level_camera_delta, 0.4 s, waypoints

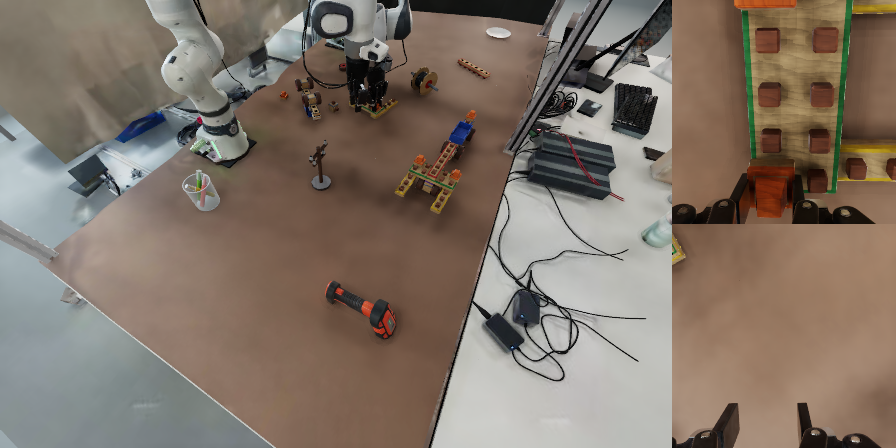R 62 586 916, 0 100 0, 32 0 -95, 45. L 166 715 1104, 13 98 -13, 69 1 73, 31. Camera 765, -1 83 56, 100 2 0

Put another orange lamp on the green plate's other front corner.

R500500500500499500500 L500496503499500499513
